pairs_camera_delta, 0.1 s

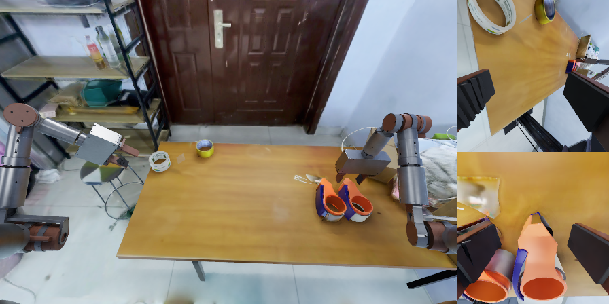R 481 109 790, -1 69 73, 100 5 -4, 72. L -354 22 707, 70 41 58, 71 -48 -51, 72. Base. Head 0 46. Camera 714, 0 -69 -72

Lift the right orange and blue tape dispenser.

R: position x=+2 y=+15 z=+16 rotation rx=+0.0 ry=+0.1 rz=-0.1 | L: position x=+0 y=+0 z=+0 | base forward=+0 left=+0 turn_left=+0.0
